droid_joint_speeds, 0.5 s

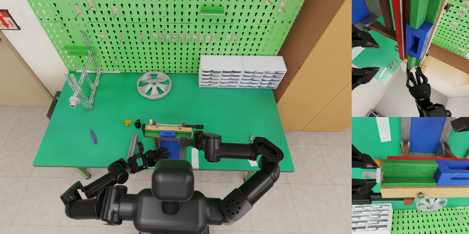R joints -88 -50 93 -138 -49 76 -5, 473 -123 260, 66 19 -72, 74 -2 67, 21. L joints 1 58 -39 -122 67 2 -12, 374 46 212, 49 -87 -10, -75 -48 45, 39. Camera -151 -29 1428, 54 2 -84, 4 -100 0

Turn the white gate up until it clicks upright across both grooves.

[-0.13, -0.26, -0.05, -0.09, -0.23, -0.22, 0.13, 0.76, 0.00, 0.00, 0.00, 0.00, 0.00, 0.00, 0.00, 0.63]
